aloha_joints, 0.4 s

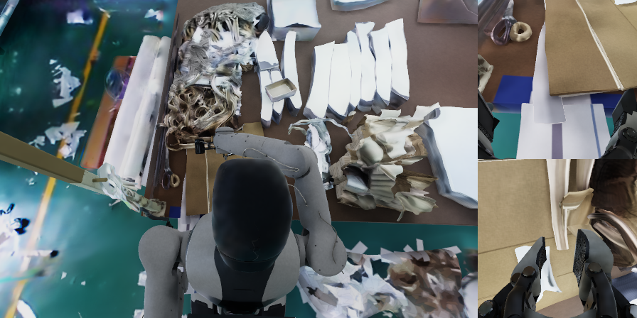R joints 23 -102 -38 -67 -2 -13 43, 484 129 80, 35 20 -92, 92 11 37, 30. L joints 171 -96 -96 -122 92 -9 49, 99 264 71, 99 0 -17, 0 -100 1, 121. Camera 22 9 1166, 33 2 -94, 3 -100 -1
[2.986, -1.679, -1.670, -2.122, 1.602, -0.165, 0.863, 1.00, 0.403, -1.779, -0.659, -1.178, -0.043, -0.223, 0.753, 0.25]

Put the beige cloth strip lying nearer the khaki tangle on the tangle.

[2.986, -1.679, -1.670, -2.122, 1.602, -0.165, 0.863, 1.00, 0.358, -1.785, -0.649, -1.122, -0.087, -0.266, 0.739, 0.19]
